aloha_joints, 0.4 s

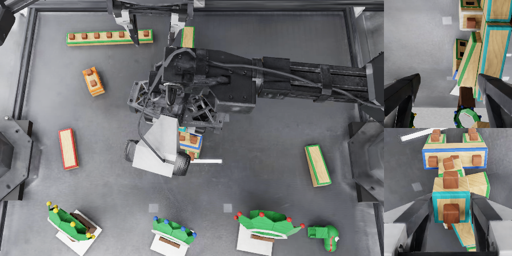R joints -3 26 -30 -1 94 -79, 31 21 210, 0 -1 -100, 24 97 -1, 31. L joints 35 26 -28 -18 106 -56, 201 74 209, -39 4 -92, -3 -100 -3, 56. Camera -156 -1 806, 29 0 -96, 0 -100 0
[0.611, 0.461, -0.482, -0.307, 1.842, -0.975, 0.99, -0.058, 0.459, -0.519, -0.017, 1.636, -1.377, 0.55]

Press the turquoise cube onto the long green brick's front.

[0.547, 0.696, -0.774, -0.402, 1.904, -1.074, 1.00, -0.047, 0.483, -0.557, -0.025, 1.650, -1.370, 0.00]
